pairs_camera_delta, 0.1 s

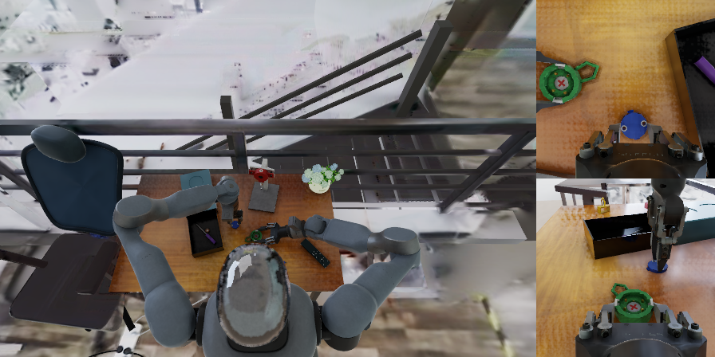R -51 266 1329, -85 22 47, 9 -83 55, 52. L -157 215 1359, 1 55 83, -100 0 1, 37. Camera 1268, -1 -55 -84

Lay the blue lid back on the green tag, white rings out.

R: position x=+0 y=+0 z=+0 grip=-41 | L: position x=+4 y=-15 z=-28 rotation rx=-0.1 ry=+0.3 rz=+0.6 grip=-37
